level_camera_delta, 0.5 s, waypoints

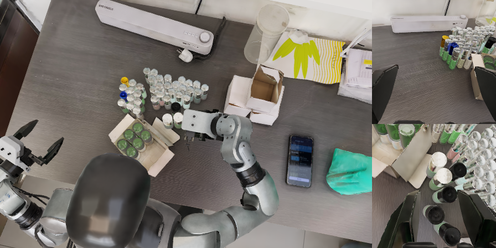R 20 812 191, -58 78 24, 19 -16 97, 37. L -355 781 160, 54 24 80, 83 -5 -55, 82. Camera 975, 0 97 23, 100 0 0

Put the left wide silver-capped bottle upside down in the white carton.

R425545532483445462499
